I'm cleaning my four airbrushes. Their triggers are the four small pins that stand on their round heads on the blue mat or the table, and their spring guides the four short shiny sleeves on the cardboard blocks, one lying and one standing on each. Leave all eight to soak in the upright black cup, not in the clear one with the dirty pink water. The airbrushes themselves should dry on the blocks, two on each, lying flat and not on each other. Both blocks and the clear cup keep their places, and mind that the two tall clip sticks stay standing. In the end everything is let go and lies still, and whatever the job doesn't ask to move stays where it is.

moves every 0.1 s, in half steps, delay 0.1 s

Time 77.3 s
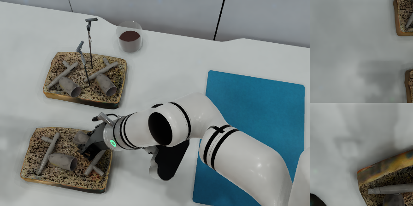C564 R460681315445581520452488413029e541590266 L415660314503599513598500481040e386548267

R502498498500500500510
hold
R506484501503488494500
R510472499505476489500
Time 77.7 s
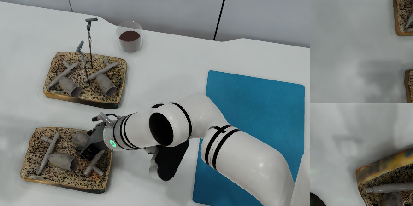C564 R460680315445582519453489412039e541590266 L415660314503599513598500481040e386548267

R520456500511462485500
R532450499516452478500
R548450499518446476500
R560454496518444476500
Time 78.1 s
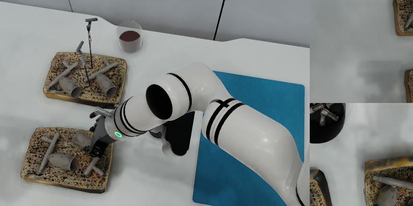C564 R465673313452587510481501402039e542582270 L415660314503599514598500481040e386548267

R580460492518446476500e542442524
R594464491520446474500e556442523
R609466489520446474500
R617468487520444476500
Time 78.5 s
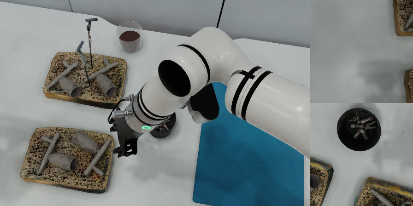C564 R481665310465593505523514404039e550572274 L415660314503599514598500481040e386548267

R629476482516444476500
R635478481516446474500
R637482479514448475500
R634484477512446477500
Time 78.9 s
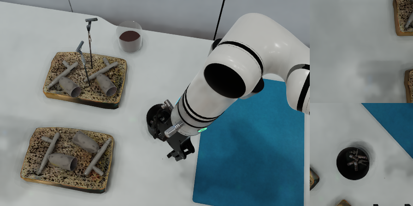C564 R505660306479598505563517424039e565563274 L415660314503599514598500481040e386548267

R634488477512446475500
R632492475512446475500
R615498479512448477500
R605504484512450477500
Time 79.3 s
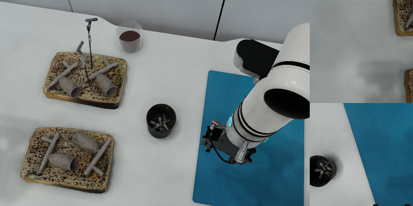C564 R531658301494599508590509458039e578557270 L415660314503599514598500481040e386548267

R571508491508462483500e538502478
R548510495505478489500e529512483
R522508496502490496500
R510502495
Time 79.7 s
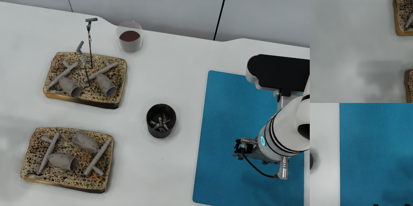C564 R543659300502599513598501481039e585556266 L415660314503599514598500481040e386548267

hold
hold
hold
hold
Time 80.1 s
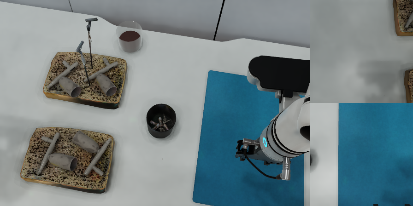C564 R544659300502599513598500482039e585556266 L415660314503599514598500481040e386548267

hold
hold
hold
hold
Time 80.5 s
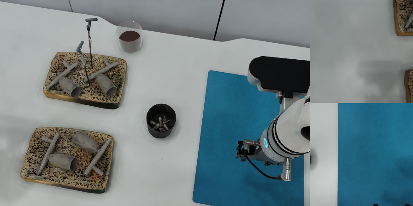C564 R544660299502599513598500482039e585556266 L415660314503599514598500481040e386548267

hold
hold
hold
hold
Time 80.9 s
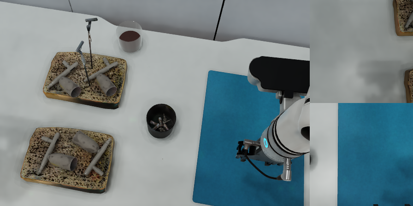C564 R544660299502599513598500482039e585556266 L415660314503599514598500481040e386548267

done
